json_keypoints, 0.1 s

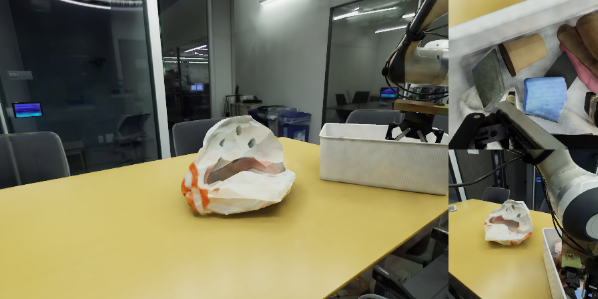R 433 -337 93, 6 11 -99, 94 33 10, 72. Camera 2 537 343, 86 -43 -26, -45 -89 -3
{"arm": {"points": [425.7, -350.1, 211.8, 390.2, -352.4, 88.3, 476.6, -321.6, 97.3]}}

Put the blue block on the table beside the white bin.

{"arm": {"points": [431.2, -352.6, 175.9, 399.8, -354.1, 51.2, 485.0, -321.4, 63.4]}}
